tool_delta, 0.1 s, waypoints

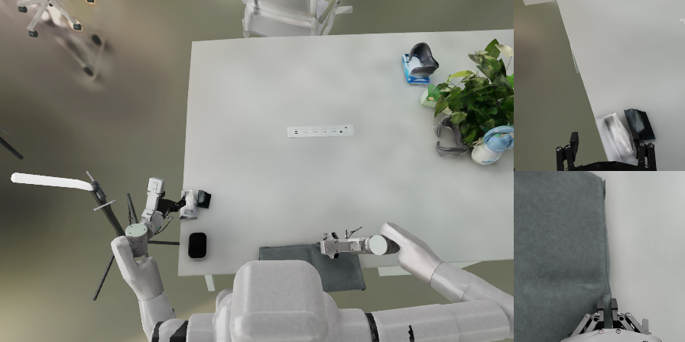R 233 1187 297, -63 76 18, -5 -27 96, 9. L -303 1103 452, 19 59 79, 97 1 -24, 70. Camera 1225, 0 89 45, 100 0 0

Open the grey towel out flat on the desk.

R493491510501500501516
